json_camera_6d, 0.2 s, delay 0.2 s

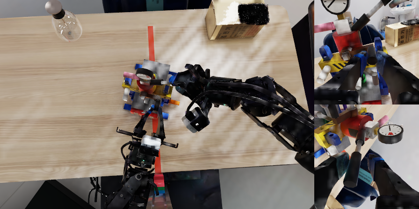R 43 -51 532, -73 -20 65, -52 -45 -72, 25. L -2 9 588, 27 -96 11, 95 28 12, 12. Camera 750, 1 -22 -98
{"right": {"position": [0.043, -0.051, 0.532], "rotation": [-0.440, 0.869, -0.226, -0.520, -0.452, -0.725], "gripper": 0.025}, "left": {"position": [-0.002, 0.009, 0.588], "rotation": [0.146, -0.070, -0.987, 0.952, 0.282, 0.121], "gripper": 0.012}}

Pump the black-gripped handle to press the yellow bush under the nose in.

{"right": {"position": [0.044, -0.051, 0.532], "rotation": [-0.444, 0.866, -0.232, -0.523, -0.460, -0.717], "gripper": 0.025}, "left": {"position": [-0.020, -0.004, 0.560], "rotation": [0.137, -0.019, -0.990, 0.953, 0.276, 0.127], "gripper": 0.000}}
